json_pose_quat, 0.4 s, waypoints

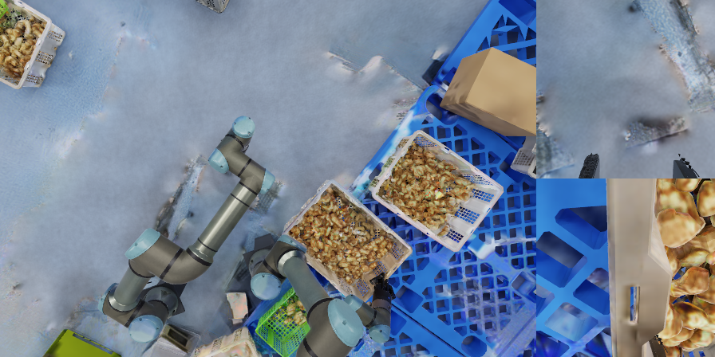R -232 -728 310, 20 -44 -87, 88 47 -3, 16. L 498 -290 346, -30 33 -90, 89 44 -13, 49. Camera 549 -442 1749, -13 3 -99, -34 -94 1
{"right": {"position": [-0.232, -0.728, 0.310], "rotation": [0.207, 0.495, 0.832, -0.143], "gripper": 0.016}, "left": {"position": [0.498, -0.290, 0.346], "rotation": [0.219, -0.526, -0.820, -0.059], "gripper": 0.049}}

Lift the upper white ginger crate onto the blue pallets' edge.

{"right": {"position": [-0.242, -0.733, 0.313], "rotation": [0.204, 0.494, 0.833, -0.146], "gripper": 0.000}, "left": {"gripper": 0.048}}
